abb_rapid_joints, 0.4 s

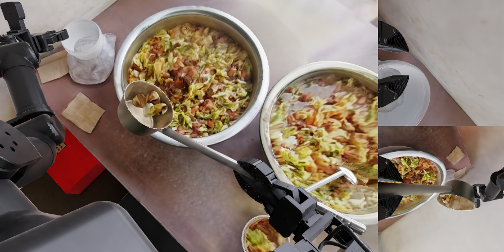R joints -87 -74 116 -128 -2 -19 10, 305 -25 380, 11 91 -40, 58 27 77, 20. L joints -12 19 69 -69 -16 40 -39, 293 761 120, 63 39 -67, 65 -74 18, 37. Camera 171 10 962, 21 19 -96, 67 -74 0
T_ROB_R: MoveAbsJ [-87.2,-73.7,115.7,-127.7,-1.5,-19.4,10.0], vmax, fine, tool0;
T_ROB_R: g_MoveTo 19.5;
T_ROB_L: MoveAbsJ [-11.7,19.5,68.6,-68.7,-15.9,39.9,-38.8], vmax, fine, tool0;
T_ROB_L: g_MoveTo 36.8;

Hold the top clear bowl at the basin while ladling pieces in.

T_ROB_R: g_MoveTo 0.0;
T_ROB_L: MoveAbsJ [-12.1,20.1,68.5,-66.4,-15.7,38.6,-38.3], vmax, fine, tool0;
T_ROB_L: g_MoveTo 0.0;
